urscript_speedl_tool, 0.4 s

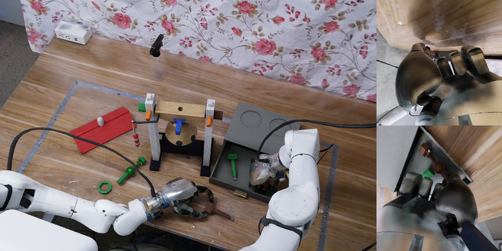R 265 1286 623, 36 93 -6, 85 -35 -40, 13, tips 4 -160 235, 4 -182 237, 9 -149 145, 31 -152 138, 49 -153 126. L 64 1288 553, 74 63 -21, 40 -17 90, 32, tips -33 151 226, -33 194 224, -17 159 128, 3 162 122, 21 171 111. Camera 1311, 0 83 56, 100 0 0

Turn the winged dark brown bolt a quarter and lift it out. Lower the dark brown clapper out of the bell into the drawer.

speedl(in_tool([0.000, -0.001, 0.001, 0.00, 0.00, 0.00]), a=5) # right
rq_move(255) # right
set_thumb([0.000, 0.000, 0.000]) # right
set_index([0.000, 0.000, 0.000]) # right
set_middle([0.000, 0.000, 0.000]) # right
set_ring([0.000, 0.000, 0.000]) # right
set_little([0.000, 0.000, 0.000]) # right
speedl(in_tool([0.000, 0.001, 0.000, 0.00, 0.00, 0.00]), a=5) # left
rq_move(202) # left
set_thumb([0.000, 0.000, 0.000]) # left
set_index([0.000, 0.000, 0.000]) # left
set_middle([0.000, 0.000, 0.000]) # left
set_ring([0.000, 0.000, 0.000]) # left
set_little([0.000, 0.000, 0.000]) # left
